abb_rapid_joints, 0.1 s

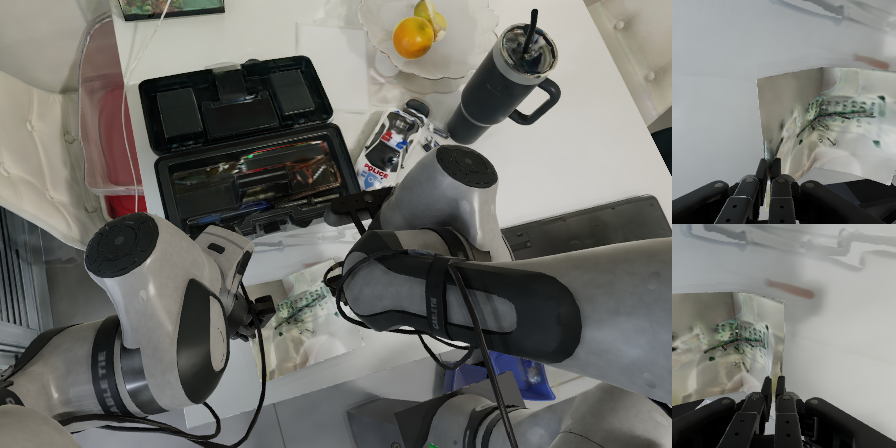R joints 25 -12 -7 -168 28 147 -10, 275 -169 91, -17 24 -96, 3 -97 -25, 8. L joints -11 0 -31 -154 -40 149 -8, 267 0 91, -21 -26 -94, 4 -97 26, 8. Camera 192 12 861, 25 -24 -94, -30 -94 16
T_ROB_R: MoveAbsJ [24.8,-12.3,-6.5,-167.5,28.2,146.9,-10.2], vmax, fine, tool0;
T_ROB_R: g_MoveTo 8.2;
T_ROB_L: MoveAbsJ [-11.4,0.4,-31.0,-153.8,-40.1,149.0,-8.1], vmax, fine, tool0;
T_ROB_L: g_MoveTo 8.3;

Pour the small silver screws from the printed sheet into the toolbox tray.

T_ROB_R: MoveAbsJ [25.0,-12.9,-6.6,-167.5,28.2,146.3,-10.2], vmax, fine, tool0;
T_ROB_R: g_MoveTo 0.3;
T_ROB_L: MoveAbsJ [-11.0,-0.8,-31.5,-154.2,-40.0,148.2,-8.4], vmax, fine, tool0;
T_ROB_L: g_MoveTo 0.3;
